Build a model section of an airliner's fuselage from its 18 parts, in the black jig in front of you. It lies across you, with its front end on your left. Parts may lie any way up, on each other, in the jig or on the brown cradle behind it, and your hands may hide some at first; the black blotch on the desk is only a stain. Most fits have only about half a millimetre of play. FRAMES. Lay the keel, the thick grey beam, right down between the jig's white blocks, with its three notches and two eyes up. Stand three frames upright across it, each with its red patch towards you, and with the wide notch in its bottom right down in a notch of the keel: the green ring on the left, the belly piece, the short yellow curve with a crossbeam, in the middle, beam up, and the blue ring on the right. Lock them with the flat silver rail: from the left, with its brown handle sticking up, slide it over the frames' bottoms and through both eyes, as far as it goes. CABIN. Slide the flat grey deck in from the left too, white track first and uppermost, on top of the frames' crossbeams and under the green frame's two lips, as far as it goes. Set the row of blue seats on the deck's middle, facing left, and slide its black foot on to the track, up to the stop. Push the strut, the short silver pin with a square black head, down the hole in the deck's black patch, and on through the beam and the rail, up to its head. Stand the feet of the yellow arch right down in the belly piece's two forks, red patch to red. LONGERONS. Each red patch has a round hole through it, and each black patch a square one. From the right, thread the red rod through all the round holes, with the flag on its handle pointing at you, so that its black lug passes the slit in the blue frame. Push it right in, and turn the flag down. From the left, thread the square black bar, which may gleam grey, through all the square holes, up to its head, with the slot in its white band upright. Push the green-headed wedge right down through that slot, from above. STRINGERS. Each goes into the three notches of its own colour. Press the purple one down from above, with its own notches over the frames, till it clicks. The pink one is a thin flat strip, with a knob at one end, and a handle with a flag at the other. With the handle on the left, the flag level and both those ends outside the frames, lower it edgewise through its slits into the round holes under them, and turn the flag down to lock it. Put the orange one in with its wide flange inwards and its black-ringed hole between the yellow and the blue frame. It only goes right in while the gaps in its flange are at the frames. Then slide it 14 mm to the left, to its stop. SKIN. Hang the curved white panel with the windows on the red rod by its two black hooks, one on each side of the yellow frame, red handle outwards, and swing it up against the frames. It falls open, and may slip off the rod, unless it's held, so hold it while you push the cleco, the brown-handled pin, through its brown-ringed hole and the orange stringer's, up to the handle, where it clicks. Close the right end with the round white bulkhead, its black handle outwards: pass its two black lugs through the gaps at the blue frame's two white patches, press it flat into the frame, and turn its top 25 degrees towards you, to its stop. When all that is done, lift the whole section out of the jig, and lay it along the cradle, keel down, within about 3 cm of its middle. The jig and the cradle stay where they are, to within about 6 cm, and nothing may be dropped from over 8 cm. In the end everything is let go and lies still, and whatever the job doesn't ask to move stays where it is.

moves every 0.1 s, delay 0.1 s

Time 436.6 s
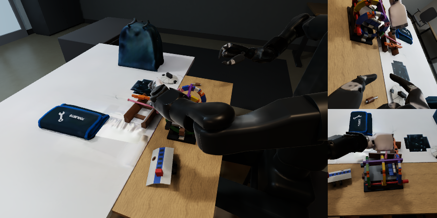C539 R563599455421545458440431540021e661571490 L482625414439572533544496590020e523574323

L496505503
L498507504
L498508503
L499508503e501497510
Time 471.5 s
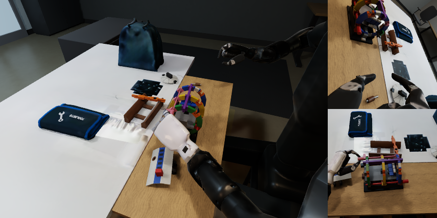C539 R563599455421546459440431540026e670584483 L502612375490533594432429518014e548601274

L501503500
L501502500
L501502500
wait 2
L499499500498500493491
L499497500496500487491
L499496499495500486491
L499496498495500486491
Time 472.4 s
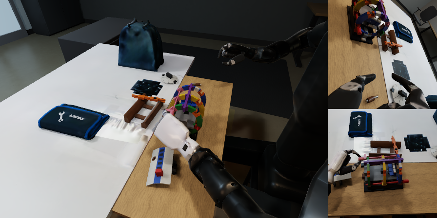C539 R563599455421546459440431540026e670584483 L502613375494537593424438519014e547600273

L499496499495501486491
L499496499495501487491
L499496499496500487491
L499496500496500487491
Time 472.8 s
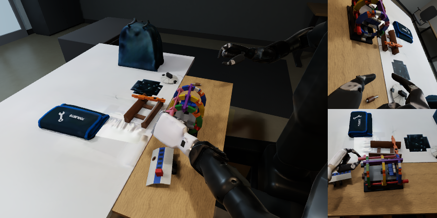C539 R563599455421546459440431540026e670584483 L502613375504543590412459523014e545595271

L499496500496501487491
L499496500495501486491
L499496499495500486491e486476500
L499496500496500487491e485473501
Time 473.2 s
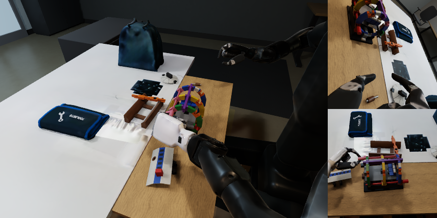C539 R563599455421546459440431540026e670584483 L502613375514546588405481525014e542589271

L498495500495501488491
L498495500495501487491
L499495500495500487491
L498495500495500487491e486472504
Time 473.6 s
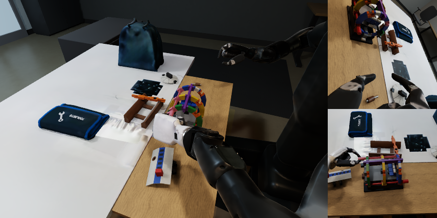C539 R563599455421546459440431540026e670584483 L502613375522547585403499526014e538582271

L499495501496501487491e485469505
L497495500495501488491
L498495500495501487491
L498495501496501486491
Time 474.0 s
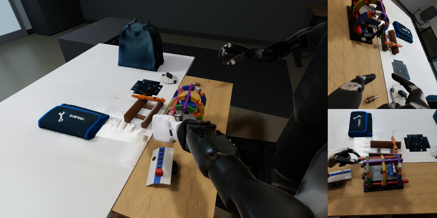C539 R563599455421546459440431540026e670584483 L503613375532546583405520525014e534573273

L498495501496501487491
L498495501495501487491e488466512
L498495500495501487491e489465513
L498494500495501487491
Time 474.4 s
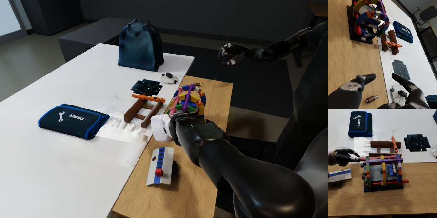C539 R563599455421546459440431540026e670584483 L503613375542543580412541524014e530563277

L498494501495501487491
L498495502495500487491
L498495503496501487491
L498495503496501487491
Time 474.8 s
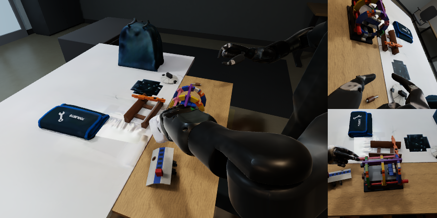C539 R563599455421546459440431540026e670584483 L503613374551537577424561521014e526552283

L497495503495501487491e492470526
L498494503495501488491e493470529
L497494504495501488491
L497495504496501488491
